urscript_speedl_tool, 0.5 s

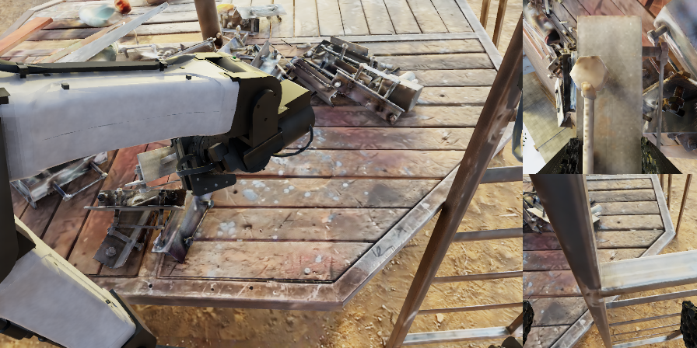R 317 255 330, 8 56 83, 99 2 -11, 94. L -148 399 382, -61 60 52, 17 74 -65, 40. Camera 561, -5 76 65, 100 7 0

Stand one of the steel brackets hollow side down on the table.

speedl(in_tool([0.000, 0.000, 0.000, 0.00, 0.00, 0.00]), a=5) # right
rq_move(0) # right
speedl(in_tool([0.000, 0.000, 0.001, 0.00, 0.00, 0.00]), a=5) # left
rq_move(255) # left
